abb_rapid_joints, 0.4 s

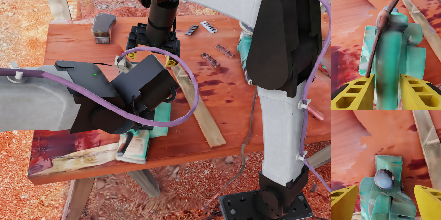R joints 28 121 110 -68 1 44, 397 -96 123, 17 8 -98, -25 -96 -12, 81. L joints -67 98 69 -33 -29 -45, 233 -29 123, 61 -19 -77, -26 -97 3, 32. Camera -81 2 556, 56 -19 -80, -19 -98 10
T_ROB_R: MoveAbsJ [28.5,120.7,109.7,-68.1,0.6,43.6], vmax, fine, tool0;
T_ROB_R: g_MoveTo 81.0;
T_ROB_L: MoveAbsJ [-66.9,98.2,69.4,-33.0,-29.1,-44.8], vmax, fine, tool0;
T_ROB_L: g_MoveTo 32.2;

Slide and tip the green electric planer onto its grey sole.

T_ROB_R: g_MoveTo 80.0;
T_ROB_L: MoveAbsJ [-66.0,97.1,65.3,-31.6,-28.2,-44.3], vmax, fine, tool0;
T_ROB_L: g_MoveTo 0.0;
